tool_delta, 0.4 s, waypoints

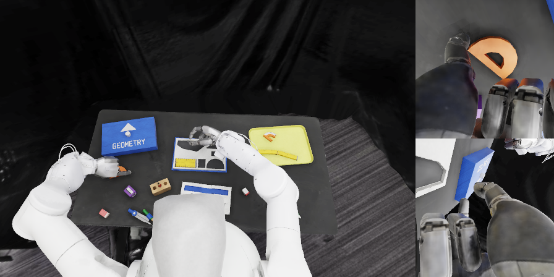R -80 1058 494, -86 48 -19, 0 -37 -93, 21, tips -43 -81 197, -41 -108 196, -22 -77 99, -3 -78 93, 16 -85 82. L -441 1133 367, -9 94 33, 97 0 25, 94, tips -63 42 199, -66 151 196, -28 75 100, -8 77 94, 9 86 86. Camera 1154, 0 90 43, 100 0 0

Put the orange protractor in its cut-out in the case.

R500500500500500500502t500500500i500500500m500500500 L497501503500500500492t502504501i501497501r500500500l500500500
